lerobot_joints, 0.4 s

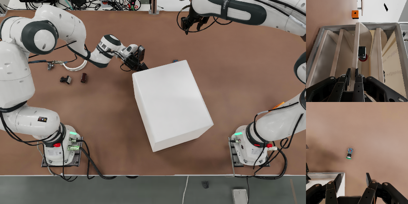R joints 21 5 16 -102 -3 107 19, 477 -181 339, 1 -2 -100, 33 -94 3, 62. L joints -8 38 -27 -115 -67 105 54, 298 25 161, -64 -76 -13, -6 -12 99, 15. Camera -206 27 1063, 37 -1 -93, 0 -100 1
{"right_j1.pos": 20.8, "right_j2.pos": 5.4, "right_j3.pos": 16.3, "right_j4.pos": -102.1, "right_j5.pos": -3.1, "right_j6.pos": 107.3, "right_j7.pos": 18.8, "right_grip.pos": 69, "left_j1.pos": -7.8, "left_j2.pos": 38.1, "left_j3.pos": -27.3, "left_j4.pos": -115.3, "left_j5.pos": -67.4, "left_j6.pos": 105.1, "left_j7.pos": 54.3, "left_grip.pos": 17}

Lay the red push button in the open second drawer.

{"right_j1.pos": 20.5, "right_j2.pos": 4.5, "right_j3.pos": 15.9, "right_j4.pos": -103.7, "right_j5.pos": -1.1, "right_j6.pos": 108.4, "right_j7.pos": 17.1, "right_grip.pos": 70, "left_j1.pos": -8.5, "left_j2.pos": 33.3, "left_j3.pos": -29.0, "left_j4.pos": -122.1, "left_j5.pos": -69.9, "left_j6.pos": 108.7, "left_j7.pos": 57.4, "left_grip.pos": 0}
